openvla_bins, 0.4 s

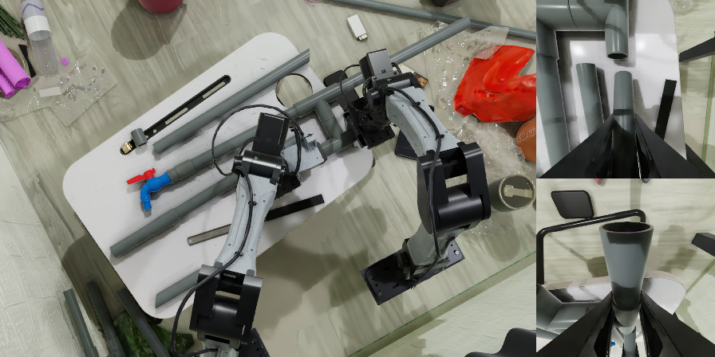R 187 -95 1293, -24 26 94, 46 88 -13, 33. L 37 -15 1248, 27 1 96, 46 88 -14, 25. Camera 1285, 0 -14 -99

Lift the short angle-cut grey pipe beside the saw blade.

128 128 128 128 128 128 0 134 125 132 127 126 129 0
